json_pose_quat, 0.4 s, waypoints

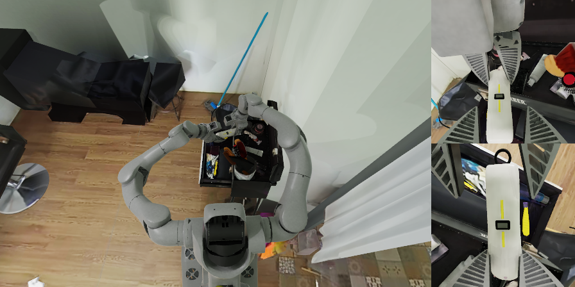R 650 -111 146, 13 12 -98, 93 32 16, 38. L 603 -29 188, 39 -55 -73, -92 -28 -28, 63. Camera -163 38 1340, 52 -2 -85, -4 -100 0
{"right": {"position": [0.650, -0.111, 0.146], "rotation": [0.019, 0.578, 0.811, 0.087], "gripper": 0.038}, "left": {"position": [0.603, -0.029, 0.188], "rotation": [0.095, 0.718, -0.592, 0.353], "gripper": 0.063}}

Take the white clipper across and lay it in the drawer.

{"right": {"position": [0.649, -0.109, 0.146], "rotation": [0.019, 0.576, 0.813, 0.087], "gripper": 0.030}, "left": {"position": [0.618, -0.043, 0.167], "rotation": [0.090, 0.722, -0.590, 0.350], "gripper": 0.064}}
